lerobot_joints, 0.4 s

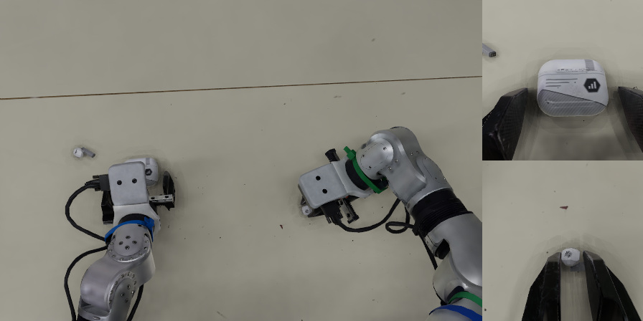R joints -59 -47 61 33 19 -14 78, 275 -95 16, -26 55 -80, 91 40 -2, 14. L joints -13 20 -7 -21 -44 54 32, 331 160 13, 79 3 -61, 3 -100 0, 70. Camera 81 17 940, 28 -1 -96, -4 -100 0
{"right_j1.pos": -58.7, "right_j2.pos": -47.3, "right_j3.pos": 61.0, "right_j4.pos": 32.6, "right_j5.pos": 18.6, "right_j6.pos": -13.6, "right_j7.pos": 77.9, "right_grip.pos": 17, "left_j1.pos": -12.6, "left_j2.pos": 20.0, "left_j3.pos": -7.1, "left_j4.pos": -21.0, "left_j5.pos": -43.7, "left_j6.pos": 54.1, "left_j7.pos": 32.2, "left_grip.pos": 86}

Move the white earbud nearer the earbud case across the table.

{"right_j1.pos": -58.7, "right_j2.pos": -47.3, "right_j3.pos": 61.0, "right_j4.pos": 32.6, "right_j5.pos": 18.7, "right_j6.pos": -13.3, "right_j7.pos": 77.9, "right_grip.pos": 67, "left_j1.pos": -12.6, "left_j2.pos": 19.9, "left_j3.pos": -7.1, "left_j4.pos": -21.0, "left_j5.pos": -43.7, "left_j6.pos": 54.1, "left_j7.pos": 32.2, "left_grip.pos": 36}
